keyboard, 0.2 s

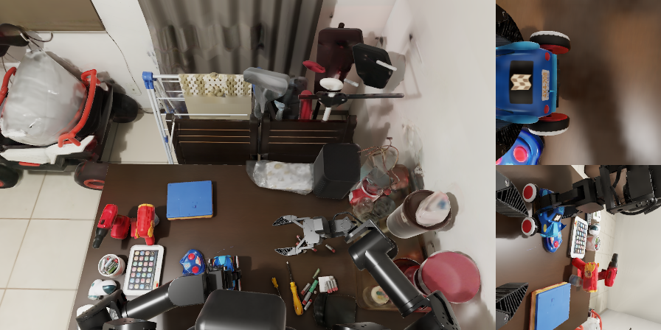R 77 1099 273, -92 39 -3, -7 -9 99, 79. L -110 1235 168, 0 97 24, -99 3 -11, 76. Camera 1327, -2 89 45, 100 2 0

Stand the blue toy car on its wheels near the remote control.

L> a1 f17 x41
